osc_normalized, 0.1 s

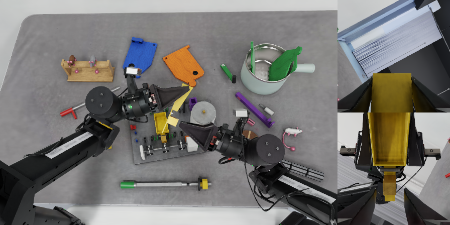R 236 -12 264, 35 92 16, 46 -2 -89, 31. L 310 -11 305, 26 -95 15, -47 2 88, 40. Camera -1 2 866, 41 4 -91, 2 -100 -3

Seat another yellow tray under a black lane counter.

[0.007, 0.018, 0.002, 0.002, 0.001, -0.002, 0.33, 0.000, 0.000, 0.000, 0.000, 0.000, 0.000, 1.00]
